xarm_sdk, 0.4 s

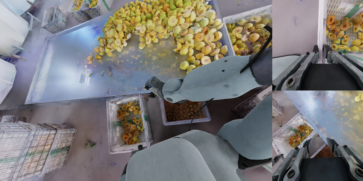R 399 5 544, 47 38 -80, 55 -83 -8, 51. L 76 331 236, 17 41 -90, 98 -14 12, 14. Camera 129 -65 1234, 41 21 -89, -34 -87 -36
right.set_servo_cartesian([398.7, 5.2, 544.3, -174.5, -36.8, 30.3])
right.set_gripper_position(430)
left.set_servo_cartesian([76.0, 331.0, 236.5, 172.4, -25.3, 85.1])
left.set_gripper_position(120)

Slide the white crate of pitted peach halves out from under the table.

right.set_servo_cartesian([394.2, 96.6, 511.8, -172.6, -37.6, 34.0])
right.set_gripper_position(423)
left.set_servo_cartesian([64.3, 339.2, 236.6, 172.4, -25.6, 80.4])
left.set_gripper_position(0)
